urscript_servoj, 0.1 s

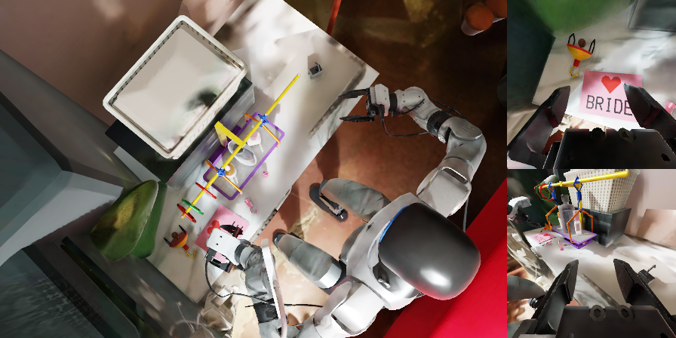R joints 2 -54 24 31 61 -39 55, 252 -242 127, 73 66 -18, 67 -74 -2, 50. L joints -14 57 -26 -18 -83 32 57, 292 233 71, 64 24 -73, 21 -97 -13, 75. Camera 246 141 1170, 8 -11 -99, -78 -63 0
servoj([0.0315, -0.9447, 0.4163, 0.5381, 1.0731, -0.6818, 0.9618]) # right
rq_move(101) # right
servoj([-0.2447, 1.0029, -0.4506, -0.3130, -1.4537, 0.5557, 0.9880]) # left
rq_move(21) # left

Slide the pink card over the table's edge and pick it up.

rq_move(99) # right
servoj([-0.3769, 1.0230, -0.4459, -0.0845, -1.5368, 0.6699, 0.9018]) # left
rq_move(22) # left
